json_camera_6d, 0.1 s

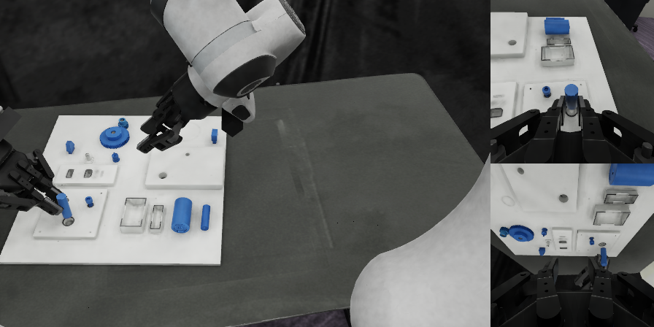R -169 -49 815, -71 48 50, 2 74 -68, 40. L -336 67 815, 68 61 41, -15 66 -74, 15. Camera 707, 1 -68 -73
{"right": {"position": [-0.169, -0.049, 0.815], "rotation": [0.699, 0.474, 0.536, 0.021, 0.736, -0.677], "gripper": 0.040}, "left": {"position": [-0.336, 0.067, 0.815], "rotation": [0.719, -0.438, -0.539, -0.150, 0.660, -0.736], "gripper": 0.015}}

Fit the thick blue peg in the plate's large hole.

{"right": {"position": [-0.164, -0.045, 0.809], "rotation": [0.702, 0.468, 0.537, 0.039, 0.728, -0.684], "gripper": 0.040}, "left": {"position": [-0.338, 0.072, 0.820], "rotation": [0.713, -0.429, -0.555, -0.183, 0.650, -0.737], "gripper": 0.000}}
